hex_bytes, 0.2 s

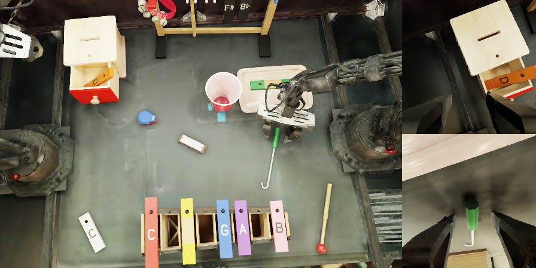R 206 841 235, -9 92 -39, 97 -1 -23, 48. L -410 618 392, 12 90 41, 96 0 -28, 42. Camera 854, -1 96 28, 100 1 0

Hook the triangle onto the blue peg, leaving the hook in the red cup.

80080080080080080046180080080080080080047D
